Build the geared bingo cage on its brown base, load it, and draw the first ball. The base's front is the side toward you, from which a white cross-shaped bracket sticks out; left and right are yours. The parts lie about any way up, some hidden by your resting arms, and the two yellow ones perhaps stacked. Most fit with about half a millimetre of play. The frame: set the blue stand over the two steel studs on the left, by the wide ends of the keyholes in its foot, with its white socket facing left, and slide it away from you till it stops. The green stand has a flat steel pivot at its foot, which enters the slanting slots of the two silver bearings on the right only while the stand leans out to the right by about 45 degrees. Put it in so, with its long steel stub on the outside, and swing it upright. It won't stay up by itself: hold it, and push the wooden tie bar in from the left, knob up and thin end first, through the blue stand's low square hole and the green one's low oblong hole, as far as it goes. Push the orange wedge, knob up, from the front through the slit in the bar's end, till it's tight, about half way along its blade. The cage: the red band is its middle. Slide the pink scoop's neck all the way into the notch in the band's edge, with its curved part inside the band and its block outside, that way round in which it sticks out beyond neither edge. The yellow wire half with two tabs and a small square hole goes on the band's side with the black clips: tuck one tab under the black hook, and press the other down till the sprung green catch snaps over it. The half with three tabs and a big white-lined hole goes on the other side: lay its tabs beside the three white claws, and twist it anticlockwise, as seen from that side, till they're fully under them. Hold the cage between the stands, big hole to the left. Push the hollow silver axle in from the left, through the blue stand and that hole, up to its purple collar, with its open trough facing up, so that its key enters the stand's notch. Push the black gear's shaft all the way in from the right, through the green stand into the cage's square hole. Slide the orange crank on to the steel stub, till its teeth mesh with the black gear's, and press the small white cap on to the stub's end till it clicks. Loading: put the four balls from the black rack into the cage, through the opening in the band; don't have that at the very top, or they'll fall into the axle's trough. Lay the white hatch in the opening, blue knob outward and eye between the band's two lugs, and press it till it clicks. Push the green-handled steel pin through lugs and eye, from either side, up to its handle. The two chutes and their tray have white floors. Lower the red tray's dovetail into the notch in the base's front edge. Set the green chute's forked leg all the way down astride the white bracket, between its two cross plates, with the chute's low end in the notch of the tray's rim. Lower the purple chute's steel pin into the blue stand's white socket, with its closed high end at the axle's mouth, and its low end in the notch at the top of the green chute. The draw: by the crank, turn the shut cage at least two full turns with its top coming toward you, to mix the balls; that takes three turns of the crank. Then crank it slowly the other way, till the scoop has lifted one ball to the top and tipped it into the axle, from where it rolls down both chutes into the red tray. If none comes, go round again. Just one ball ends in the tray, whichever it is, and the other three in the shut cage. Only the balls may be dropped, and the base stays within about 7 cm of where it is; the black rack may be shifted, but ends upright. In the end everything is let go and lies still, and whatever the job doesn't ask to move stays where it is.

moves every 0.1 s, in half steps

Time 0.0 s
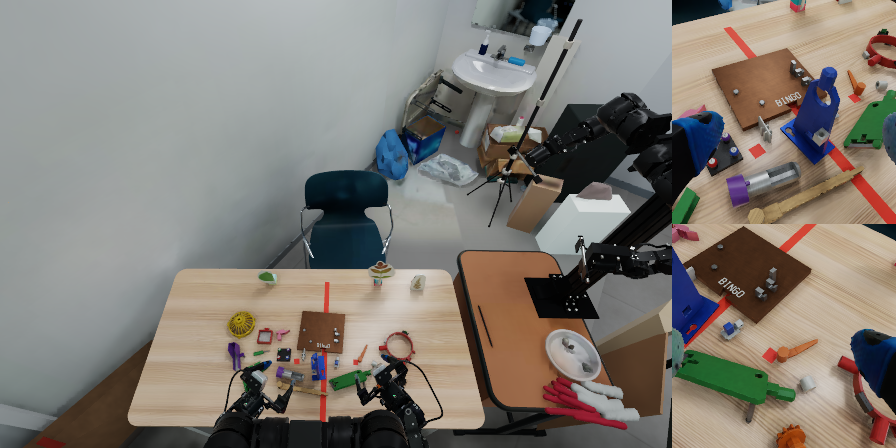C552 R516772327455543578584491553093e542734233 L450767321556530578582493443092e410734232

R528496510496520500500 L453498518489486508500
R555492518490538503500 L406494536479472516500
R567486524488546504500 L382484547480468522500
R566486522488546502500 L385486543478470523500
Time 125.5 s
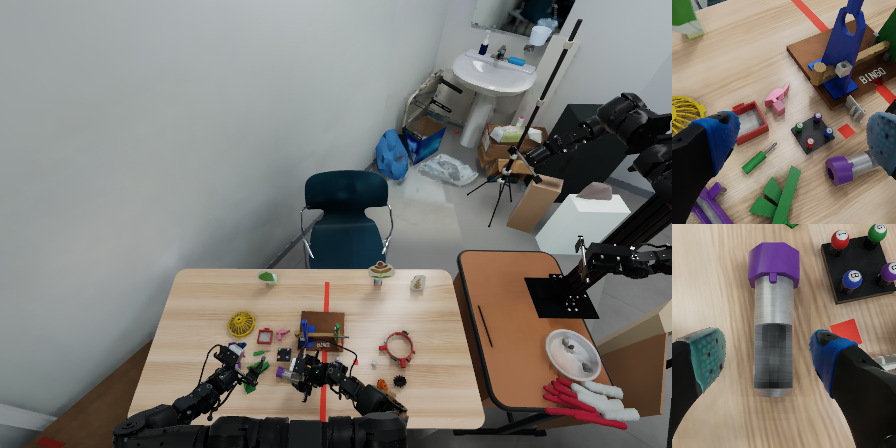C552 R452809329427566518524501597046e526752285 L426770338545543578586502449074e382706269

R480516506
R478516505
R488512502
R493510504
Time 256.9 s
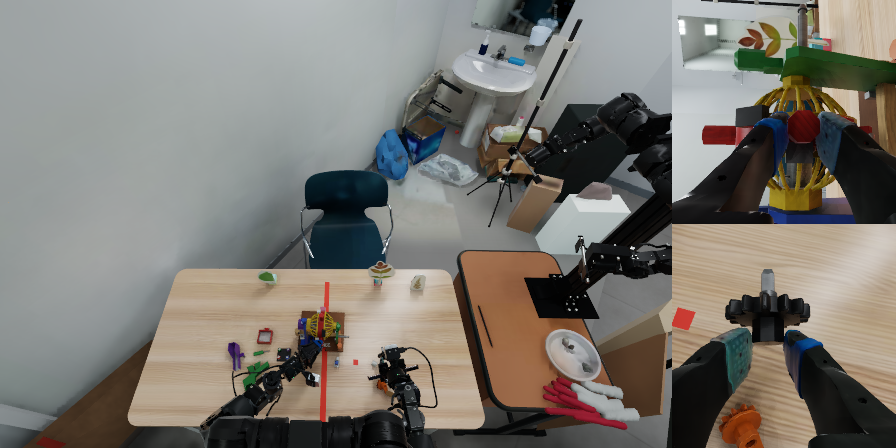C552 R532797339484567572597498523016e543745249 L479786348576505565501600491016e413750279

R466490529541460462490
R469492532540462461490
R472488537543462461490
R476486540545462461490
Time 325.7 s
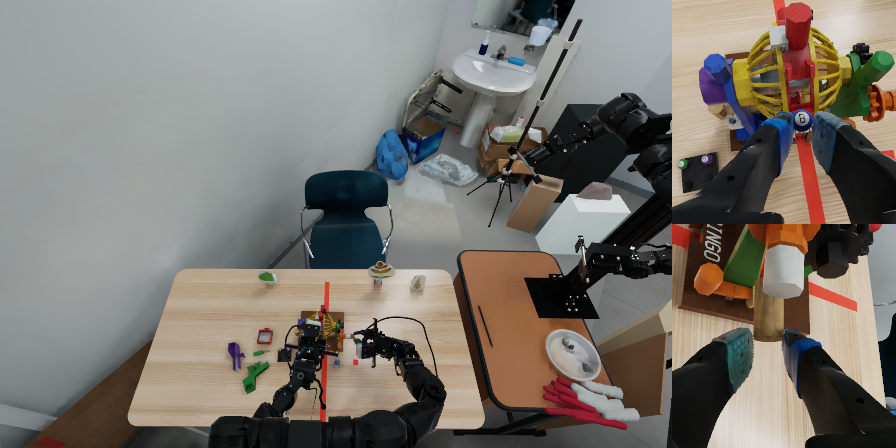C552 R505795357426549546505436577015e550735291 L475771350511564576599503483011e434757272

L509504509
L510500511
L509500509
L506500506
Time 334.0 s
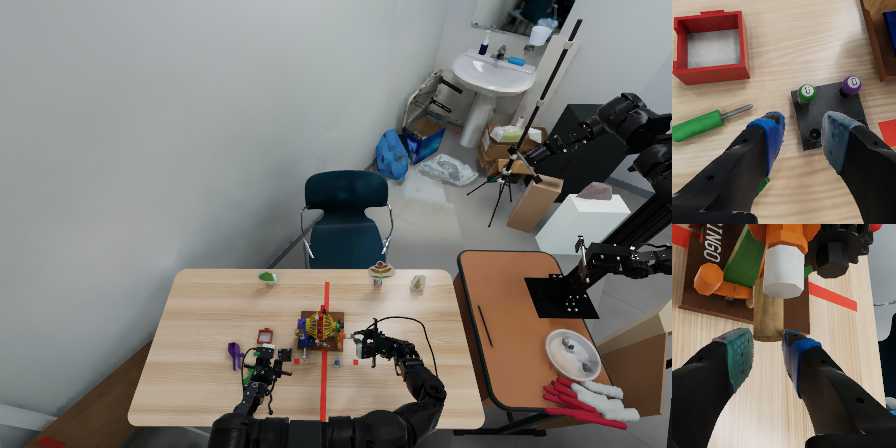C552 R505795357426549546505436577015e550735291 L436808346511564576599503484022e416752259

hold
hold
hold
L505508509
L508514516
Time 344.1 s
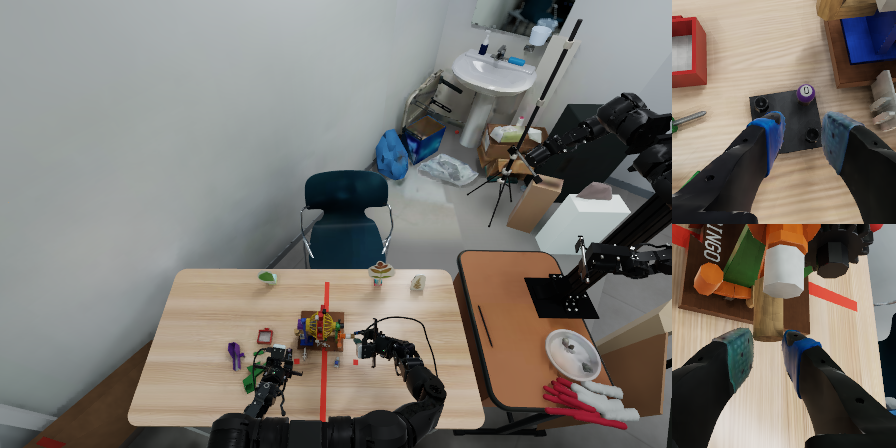C552 R505795357426549546505436577015e550735291 L445808346510563577599503484022e420754260

hold
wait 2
L505508509
L508514516
L511516517
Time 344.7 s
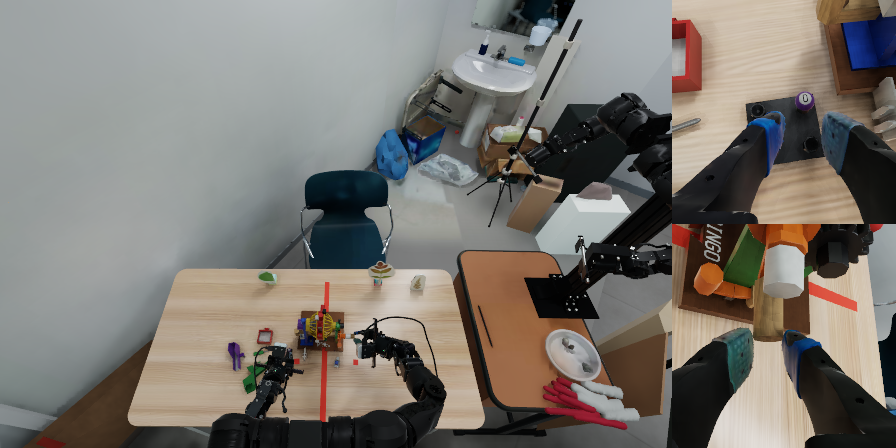C552 R505795357426549546505436577015e550735291 L446809348511563577599502485022e422754262

L507510510
L504508507
L505508509
L506510511
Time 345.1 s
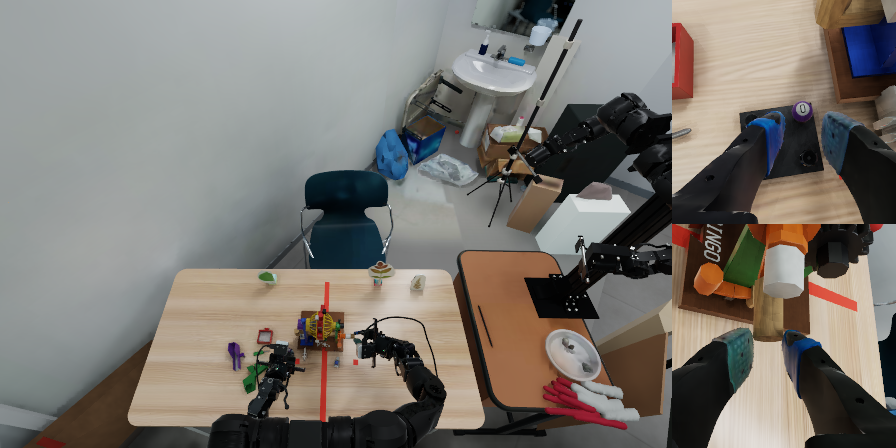C552 R505795357426549546505436577015e550735291 L447811350511563577599502485022e423755264

L506510511
L505510509
L503506505500502500477
L503504501498502501477
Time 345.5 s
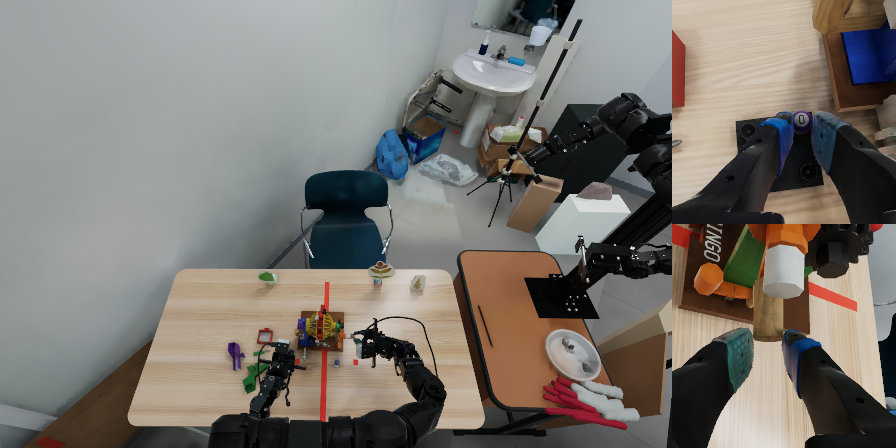C552 R505795357426549546505436577015e550735291 L447812351511563577599502484011e424755266

L500502500498502501489
L499500498501500502489
L499502498501500502489
hold
hold
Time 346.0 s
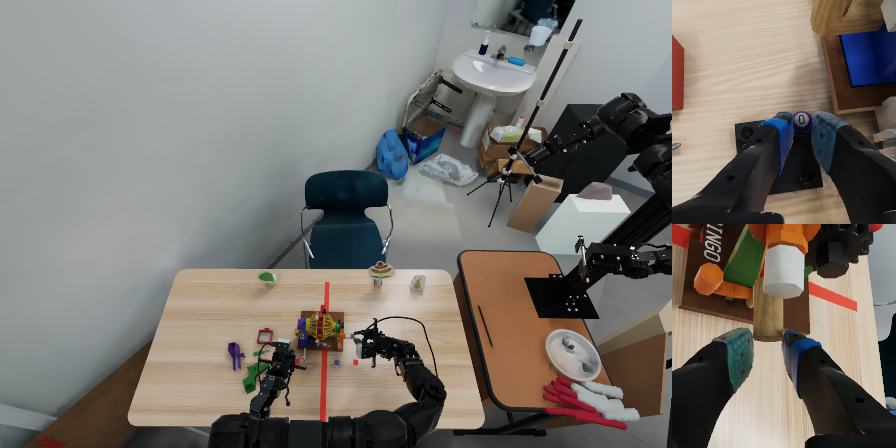C552 R505795357426549546505436577015e550735291 L447812352511563577599502484011e424755266

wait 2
L499478498
L499454498
L523422501
L538406503
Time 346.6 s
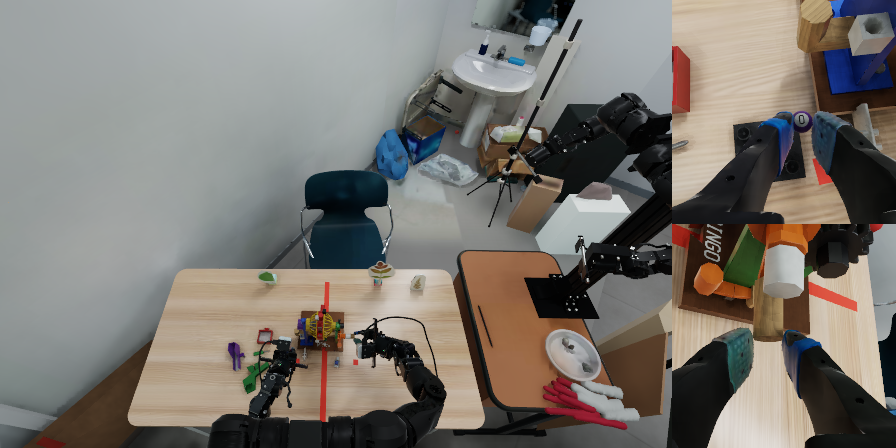C552 R505795357426549546505436577015e550735291 L450803351510565576599503484011e423755264

L560400502
L569404498
L576406498
L577404500
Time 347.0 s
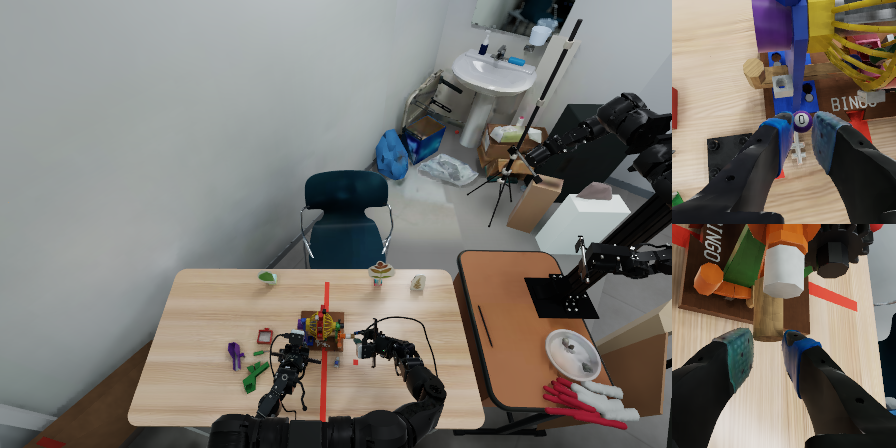C552 R505795357426549546505436577015e550735291 L463786349509565575599504484011e427756265

L573404502
L574404499504502498490
L551438507
L529474512
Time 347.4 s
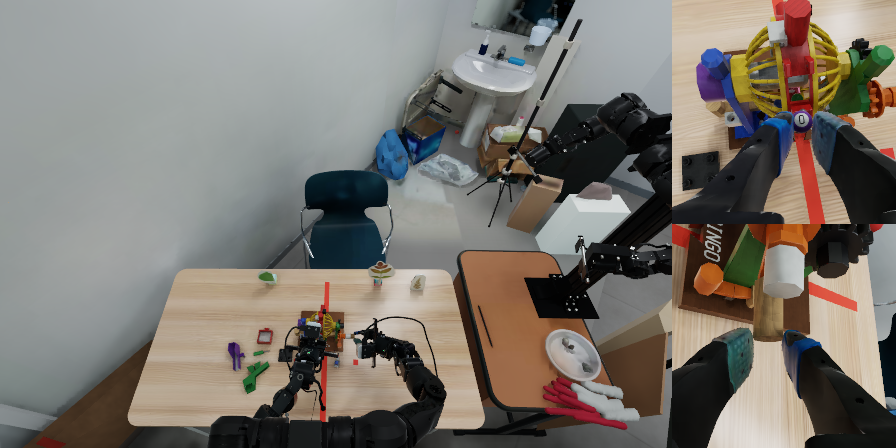C552 R505795357426549546505436577015e550735291 L475772350512563577599503483011e434757271

L508498511
L507502512
L507498510
L506498508
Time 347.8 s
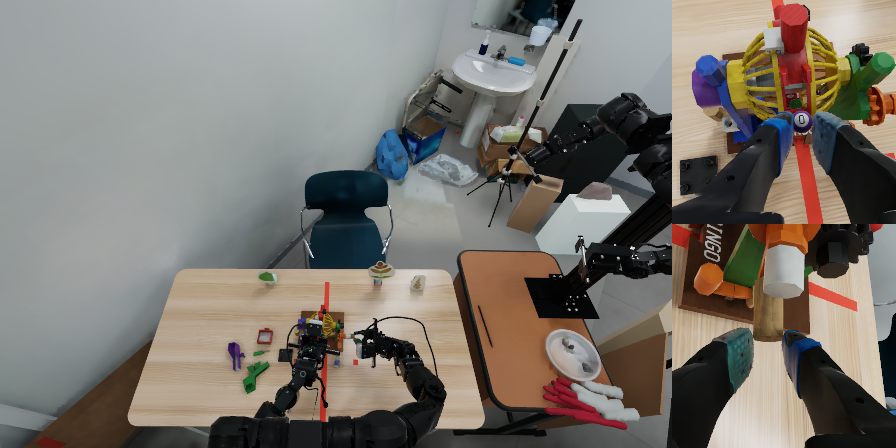C552 R505795357426549546505436577015e550735291 L476772351511564576599503483011e436757273

L504498507
L503496505
L502496504
L502498504
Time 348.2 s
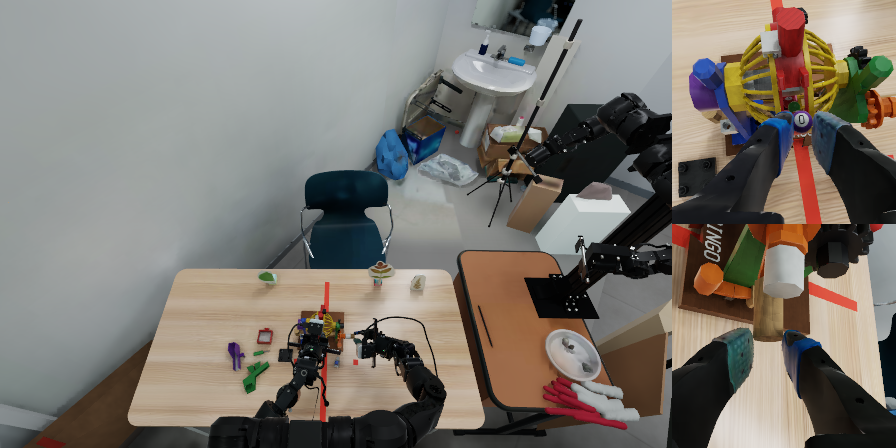C552 R505795357426549546505436577015e550735291 L477772352511564576599503483011e436757273

L502498504
hold
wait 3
L498506505
L497512508
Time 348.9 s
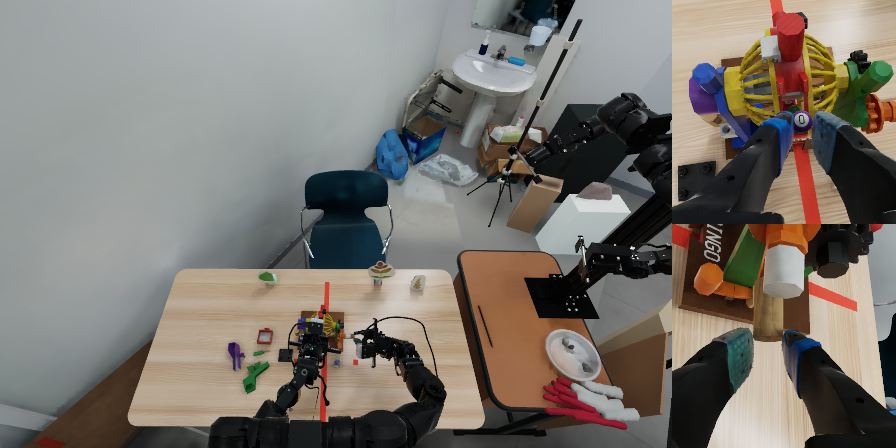C552 R505795357426549546505436577015e550735291 L477773353511563577599503483011e436757274

L495516507501500502490
L495512507
L497510508
L498510510500498500490
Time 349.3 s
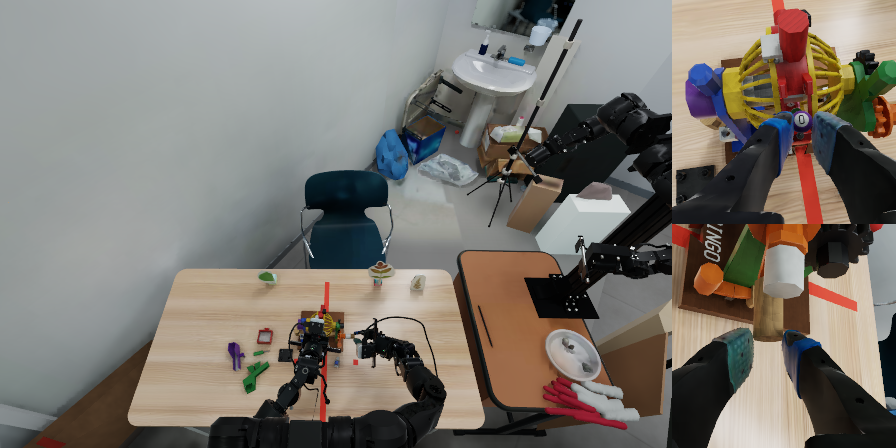C552 R505795357426549546505436577015e550735291 L477775354510562578599504484011e436757274

L500504509
L500506504
L497504504e490498507
L497506504e488498507
